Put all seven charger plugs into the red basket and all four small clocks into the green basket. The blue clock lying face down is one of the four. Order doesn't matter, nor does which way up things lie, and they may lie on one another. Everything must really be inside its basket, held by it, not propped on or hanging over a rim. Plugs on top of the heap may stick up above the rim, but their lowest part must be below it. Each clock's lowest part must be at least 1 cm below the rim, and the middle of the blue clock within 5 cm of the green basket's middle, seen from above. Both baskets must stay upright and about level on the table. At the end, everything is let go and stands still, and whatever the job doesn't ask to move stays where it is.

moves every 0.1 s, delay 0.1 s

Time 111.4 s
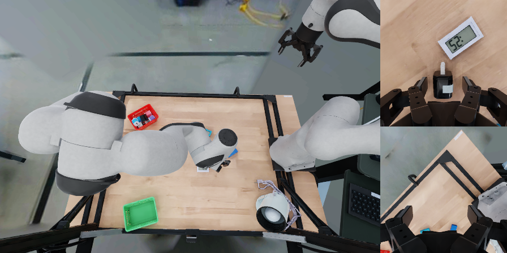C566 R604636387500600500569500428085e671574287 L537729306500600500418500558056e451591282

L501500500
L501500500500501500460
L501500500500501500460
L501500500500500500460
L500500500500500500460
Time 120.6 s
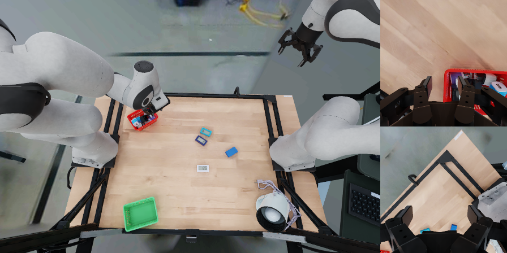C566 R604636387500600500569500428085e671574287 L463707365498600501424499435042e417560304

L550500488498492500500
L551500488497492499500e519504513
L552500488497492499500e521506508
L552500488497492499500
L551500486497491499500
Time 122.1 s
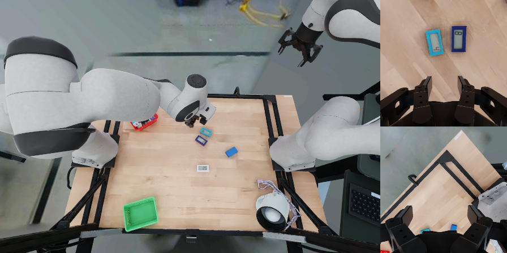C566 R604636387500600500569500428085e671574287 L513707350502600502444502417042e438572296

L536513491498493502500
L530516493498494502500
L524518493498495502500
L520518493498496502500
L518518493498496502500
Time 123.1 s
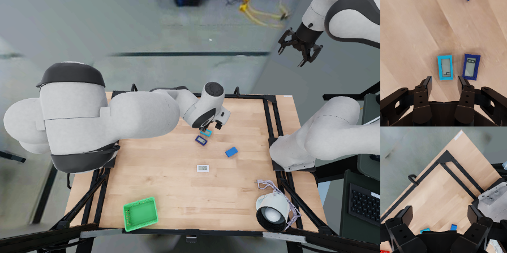C566 R604636387500600500569500428085e671574287 L526712347501600503451503413042e447581291

L508516494497498502500
L507513494497498502500
L506511494497498502500
L505509494496498501500
L504509494496498501500
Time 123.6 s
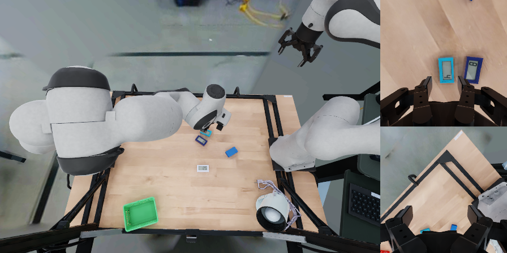C566 R604636387500600500569500428085e671574287 L527714347501600504452504412042e449583291

L504509494496499501500
L504508496497499501500
L503506498
L502503499
hold
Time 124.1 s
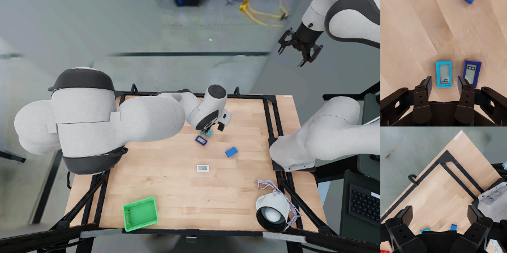C566 R604636387500600500569500428085e671574287 L528717345500600500454500411042e451584291

hold
hold
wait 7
L499508500
L499517500
L499518501500499500500
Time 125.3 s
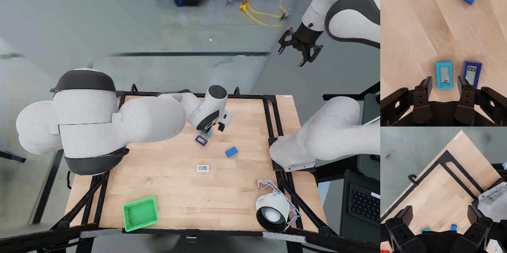C566 R604636387500600500569500428085e671574287 L528717345500600499453500412042e452585291

L499523503
L500524505
L503521505502499500500
L504520506
L506517506503499499500
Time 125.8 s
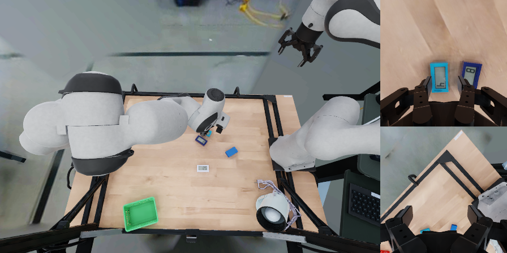C566 R604636387500600500569500428085e671574287 L526724344499600498455497411042e454588291

L506516506503499499500
L506513506503499499500
L506513505
L506514505
L506513505
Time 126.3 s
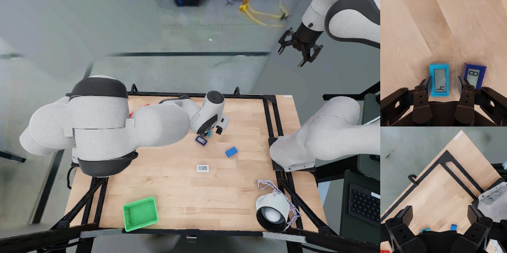C566 R604636387500600500569500428085e671574287 L527727344498600498456498410042e456590291

L505512506
L505512505
L504512504
L504511503
L503511503
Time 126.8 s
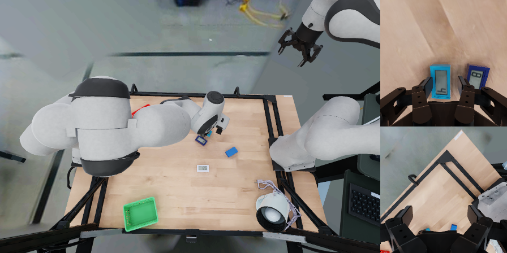C566 R604636387500600500569500428085e671574287 L527728345499600498456498410042e456591291

L503510502
L503510502502501499460
L503509502502501500460
L501507501501500500462
L501504501501500500470
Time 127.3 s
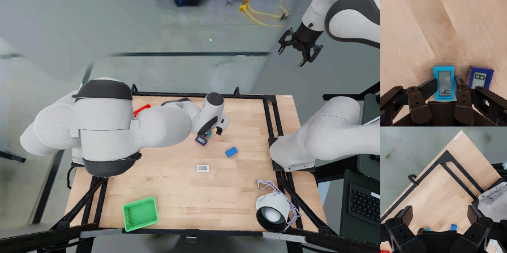C566 R604636387500600500569500428085e671574287 L528730345499600500455499411020e457592291

L501501503501500500480
L501499504501500500488
L500499503
L500499503
L500499503
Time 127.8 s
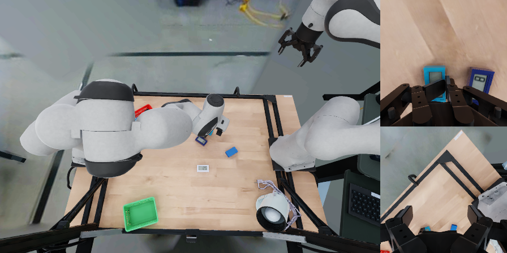C566 R604636387500600500569500428085e671574287 L528730345500600500455500411003e458593291

L500499503
L500499503
L500499503
L500499503
L500499503
L500499503
L500499503
L500499503
L500499503
L500499503
L500499503
L500499503
L500499503
L500499503
L500499503
L500499503
L500499503
L500499503500500500540
L500499503500500500540
L500499502500500500540
L499499500500500500534
L498499498500500500525
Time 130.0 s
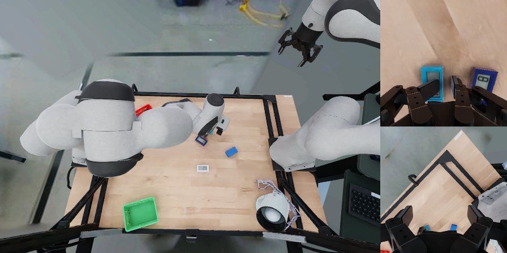C566 R604636387500600500569500428085e671574287 L528731346500600501455501411032e458593291

L498498498500500500517
L499498499500500500509
L499497500
L499497500
L499497500
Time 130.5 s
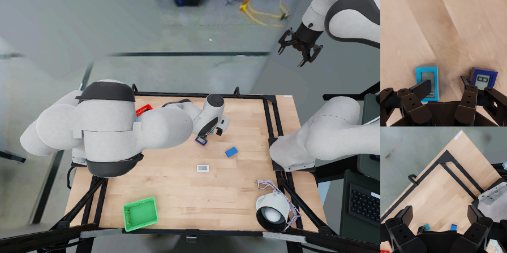C566 R604636387500600500569500428085e671574287 L528731346500600501455500411048e458593291

L499497500
L499497500
L499497499
L499497499
L499482499
L498466498
L497456497
L495452495
L494464494497499502500
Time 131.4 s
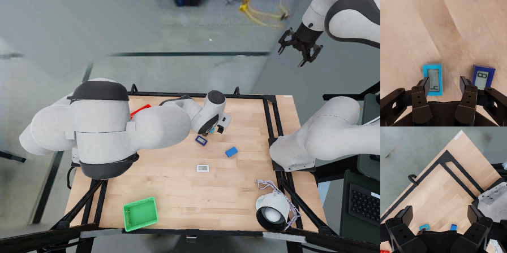C566 R604636387500600500569500428085e671574287 L530722347502600503454503411048e455590290

L493479494497498502500
L492491495498498502500
L492497496499498503500
L493499497500498503500
L495498497500499503500
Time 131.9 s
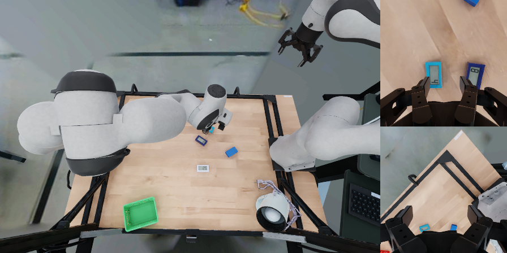C566 R604636387500600500569500428085e671574287 L529717346501600501454501411048e451585291

L496498497
L498497498
L499498499
hold
hold
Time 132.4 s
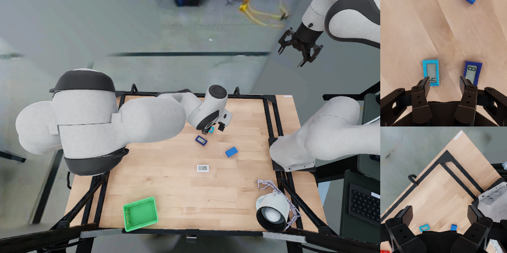C566 R604636387500600500569500428085e671574287 L528716345500600500455500411048e451585291

hold
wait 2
L503500506500499500506
L505499510500499500506
L507499514
L508500515
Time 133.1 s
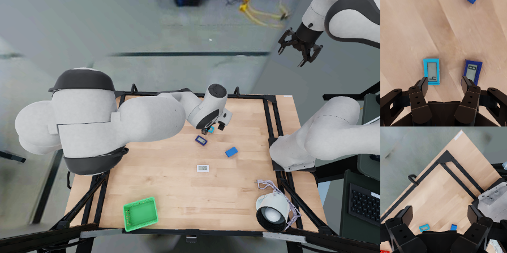C566 R604636387500600500569500428085e671574287 L528716347499600500456500410055e451585291

L509501513500499500500
L510502512
L510504512
L511505512500500500500
L511506512
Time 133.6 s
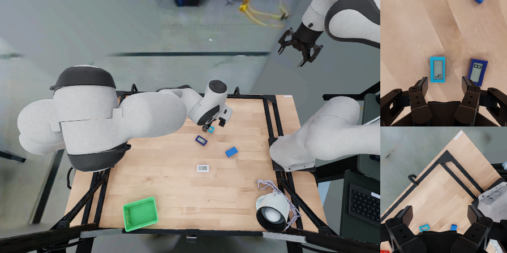C566 R604636387500600500569500428085e671574287 L529715350500600500458500409055e452585293

L510507510
L509508508
L508508505
L508508504
L508508504
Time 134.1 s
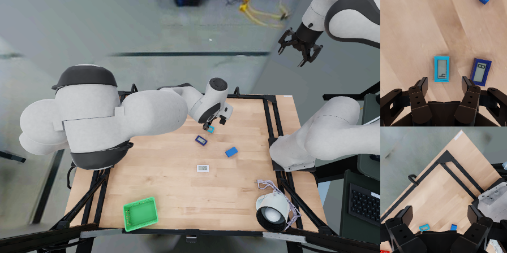C566 R604636387500600500569500428085e671574287 L529715351500600500458500409055e453585294

L508508504
L507507504
L505505503
L503503502
hold
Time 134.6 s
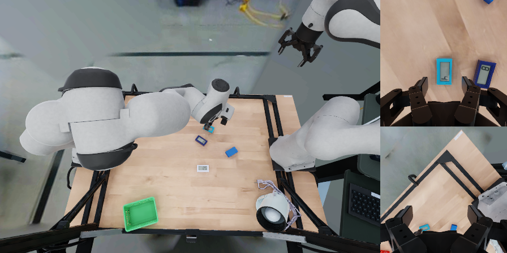C566 R604636387500600500569500428085e671574287 L531717353499600501457500410054e454587294

hold
L500498498
L500498498
L499499498
L499499498
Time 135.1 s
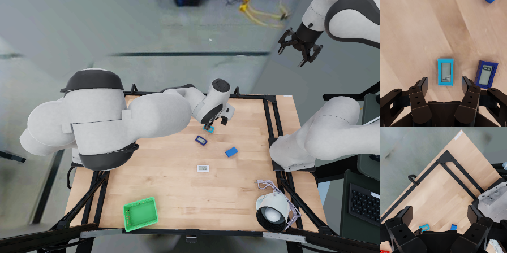C566 R604636387500600500569500428085e671574287 L531717353499600500457500410054e455588294

L499499499
L499499499
L498499499
L498499499
L498508499
L498517499500501500500
L498518500
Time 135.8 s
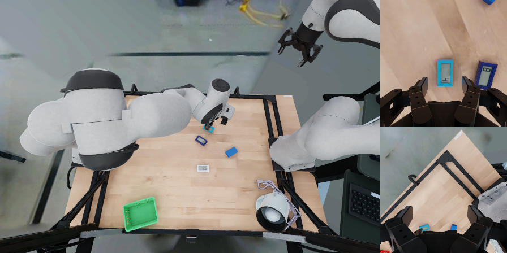C566 R604636387500600500569500428085e671574287 L531718352500600499457499410054e455588294

L498522502
L500523505502502500500
L502521506503502499500
L503520506503502499500
L505518506503501499500
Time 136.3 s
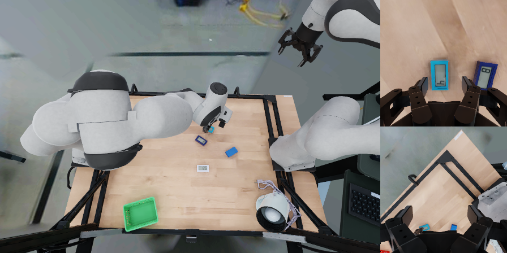C566 R604636387500600500569500428085e671574287 L530724351499600497455497411054e457590294

L506516506503501499500
L507513507504501499500
L507513507504501499500
L506513507504500499500
L506513506503500499500
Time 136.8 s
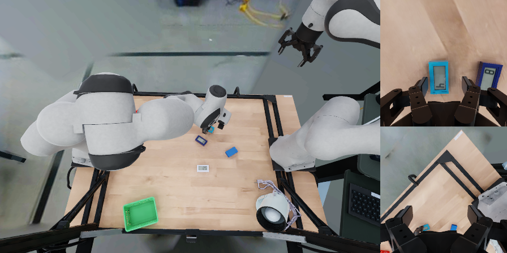C566 R604636387500600500569500428085e671574287 L529727351499600498455497411054e459592294

L506512507503500499500
L506511507503500499500
L506509507503500498500
L506507507503500498500
L506506506503501499500
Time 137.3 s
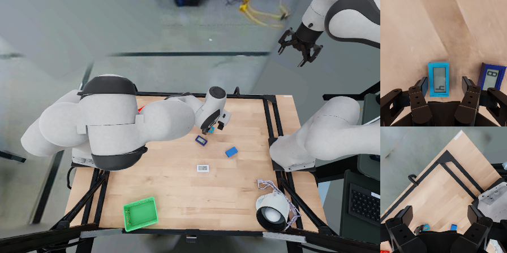C566 R604636387500600500569500428085e671574287 L530729351499600497455497411054e460594295

L505506506503501499500
L505506506503500499500
L504505506503500499500
L503504504502500500460
L502502502501500500460
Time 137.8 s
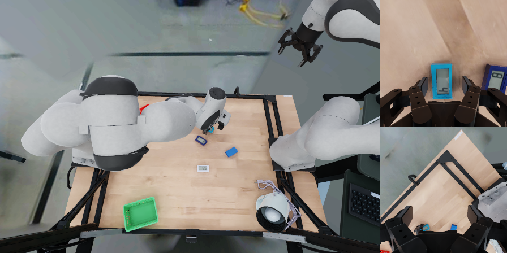C566 R604636387500600500569500428085e671574287 L530730352500600500454500411051e460595295

L502501501501500500460
L501499500500500500460
L500499499500499500467
L499499499500499500469
L499499499500499500469
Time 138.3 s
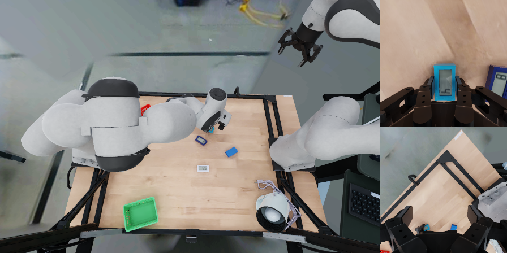C566 R604636387500600500569500428085e671574287 L531731352500600500454500411031e461595294

L499499499500499500469
hold
hold
hold
hold
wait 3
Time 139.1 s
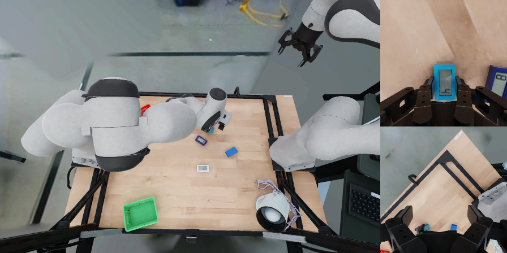C566 R604636387500600500569500428085e671574287 L531730352500600500455500411031e459594294

hold
L499482499
L499464499
L493447491500504500490
L484435481499507501490
L473445468498508502490
L464459459497509502490
L458476455497509502490e455457501
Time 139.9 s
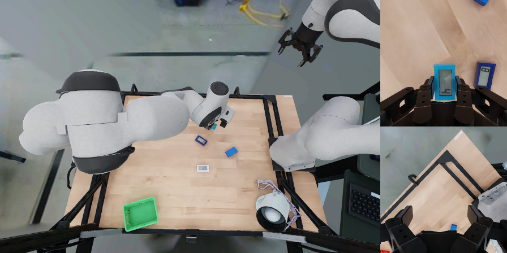C566 R604636387500600500569500428085e671574287 L531713348503600502450503414031e451585291

L457488455498509502490e458463502
L458493458499509501490
L460494460500509501490
L461494461500509500490
L463494461500510500490
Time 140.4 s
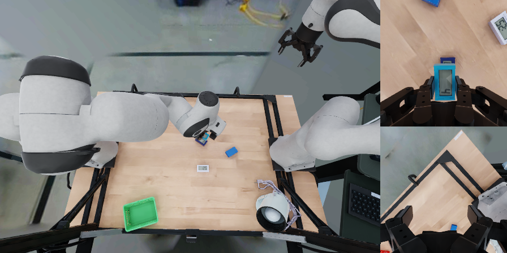C566 R604636387500600500569500428085e671574287 L518711332502600501441502419031e438575290

L463495460500510500490
L464495460499510500490
L464495461499509500490
L465495461499509500490
L465495461499509500490
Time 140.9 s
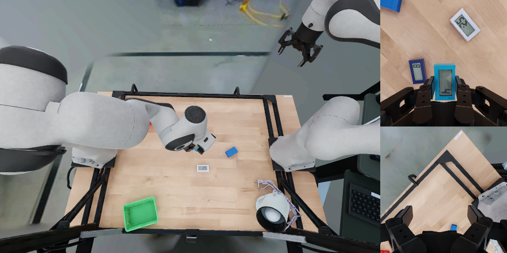C566 R604636387500600500569500428085e671574287 L507711318502600502432503426031e428568290

L465495460499510500490
L466496460499510499490
L466497460499509499490
L466497460499509500490e477484528
L466498460499509500490e479485530
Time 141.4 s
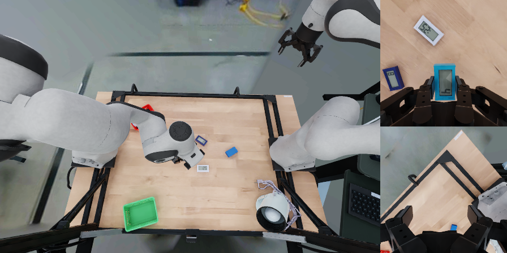C566 R604636387500600500569500428085e671574287 L496710303504600503425505434031e419564293

L466498460498509500490
L467498459497509500490
L466499459497509500490
L466499458498509500490
L466500458498509500490
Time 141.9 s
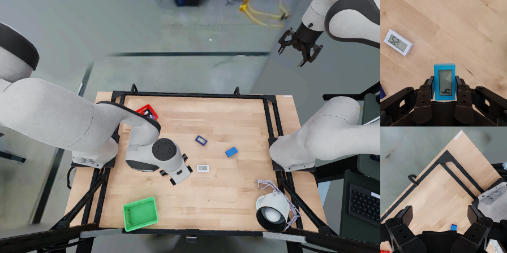C566 R604636387500600500569500428085e671574287 L486710289505600503418506443031e412560298

L466501458498509500490
L467502459499509500490
L468502461500509500490
L470501462501509500490
L473500465501509499490
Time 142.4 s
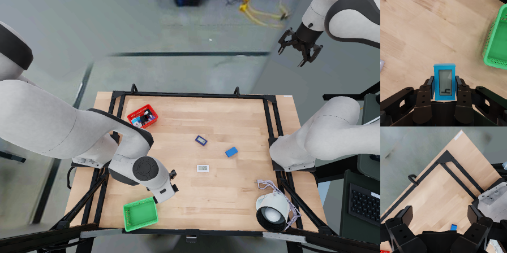C566 R604636387500600500569500428085e671574287 L472710271504600500411504454031e406559299

L474500466502508498490
L475500467502508498490
L475500467502508498490
L475500467502508498490e476503482
L482499476502506498490e479503485
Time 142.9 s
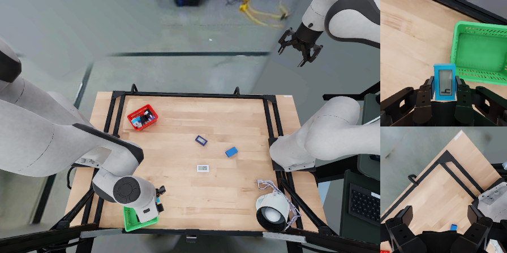C566 R604636387500600500569500428085e671574287 L463711258505600500408504462031e401559296

L486498478502505498490
L489498481502505498490
L490498480502505499490
L491498482501504499490
L492498484501503499490
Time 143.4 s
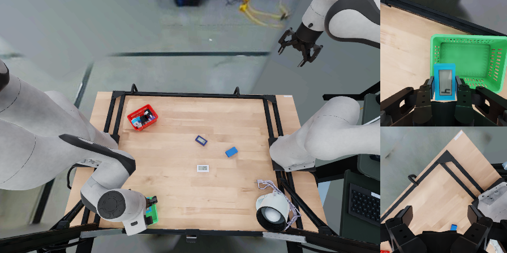C566 R604636387500600500569500428085e671574287 L456711251506600501405506469031e397560292

L493498487502503500490
L494499489
L495499489
L495499490502502500490
L496499491
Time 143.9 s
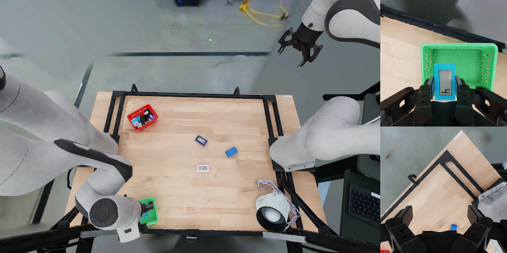C566 R604636387500600500569500428085e671574287 L454711247507600501404507471031e396560292

L497499493
L499499496
L500499498
hold
hold
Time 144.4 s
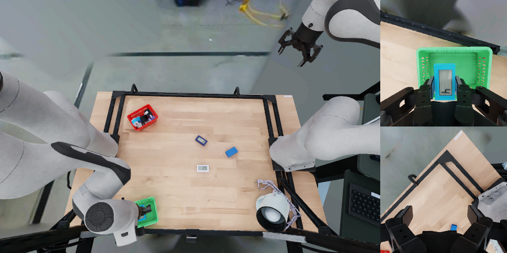C566 R604636387500600500569500428085e671574287 L453711245508600501404508472031e395560291

hold
hold
hold
hold
hold
hold
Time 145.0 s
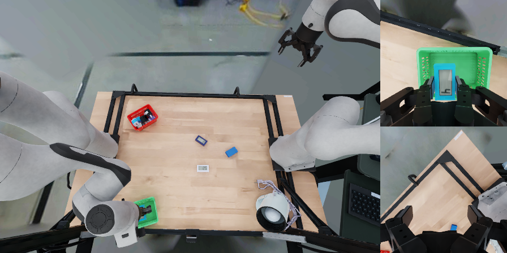C566 R604636387500600500569500428085e671574287 L453710245507600502404507472031e394561290

hold
hold
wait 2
L501511499
L502521498
L504528498
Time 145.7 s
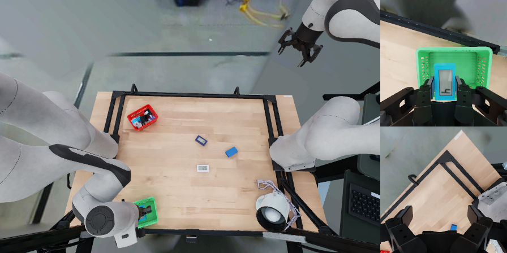C566 R604636387500600500569500428085e671574287 L452712245506600503404506471031e394562288

L508531499499500499490e512518460
L510525501e508516466
L511523502501502497490
L511519501501503497490
L511514499500503496490
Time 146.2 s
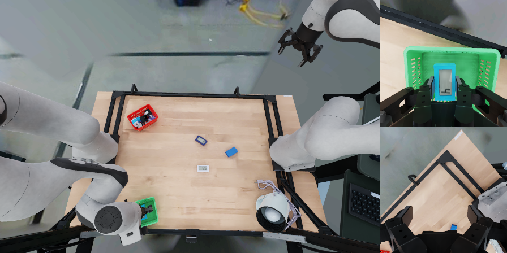C566 R604636387500600500569500428085e671574287 L451722245504600503405504469031e398566277

L511512499499503496490
L512510499499503496490
L512509499499503497490
L512506500500503497490
L512505500500503497490
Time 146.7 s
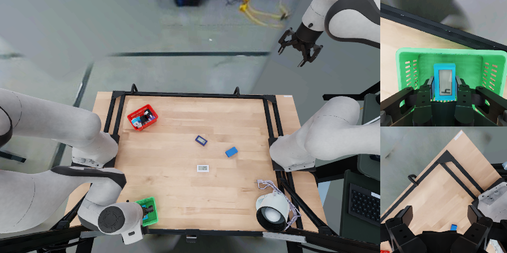C566 R604636387500600500569500428085e671574287 L451726245504600503405504469031e399569273

L511506499499503496490
L510504499499503496490
L511504500499503496490
L511502500500503496490
L511501500500503497490
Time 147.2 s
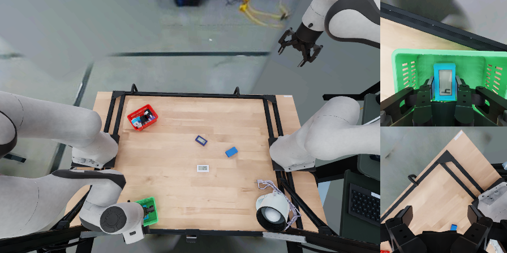C566 R604636387500600500569500428085e671574287 L452728245504600503405504469031e401571270

L511499500499503497490
L511499500499503497514
L510498500499503497507
L510498500499503496507
L508498500500502497500
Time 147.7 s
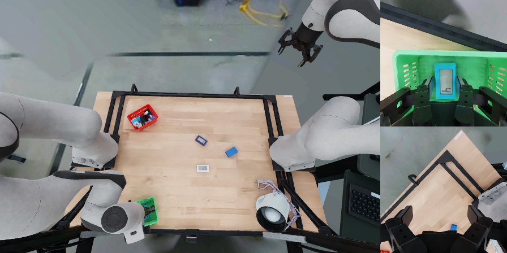C566 R604636387500600500569500428085e671574287 L453729245505600503405505470038e401571270

L505499500
L503499500
L502500500
hold
hold
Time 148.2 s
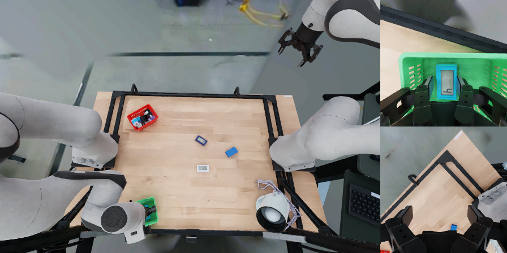C566 R604636387500600500569500428085e671574287 L454729245507600502405507471038e401572269

hold
hold
hold
hold
hold
hold
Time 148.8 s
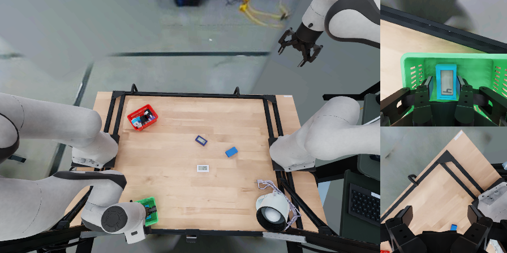C566 R604636387500600500569500428085e671574287 L455728245507600502405507471038e401572269

hold
hold
hold
L498482500
L496464500
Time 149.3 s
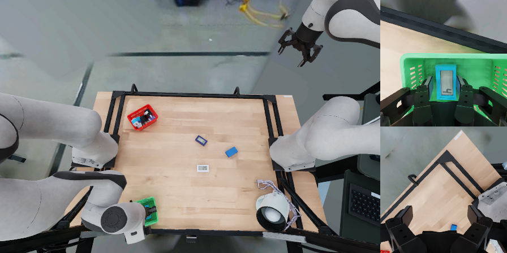C566 R604636387500600500569500428085e671574287 L455728245508600503404508472038e400570271

L498448504499494501514
L496439507496489503514
L500452518495483505517e504465574
L507467527494479507509e514474560
L514483535495476508507e523483544
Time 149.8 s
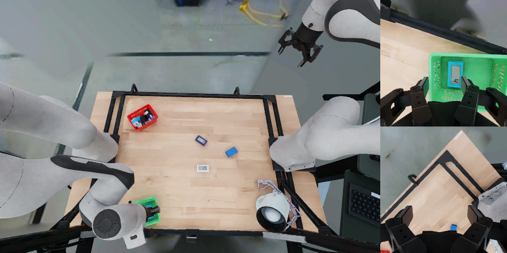C566 R604636387500600500569500428085e671574287 L463710246513599504407513464058e395564282

L520496537495475508500
L522504533496476507500
L525505530496477505500
L528504527496477505500
L530503523495477504500
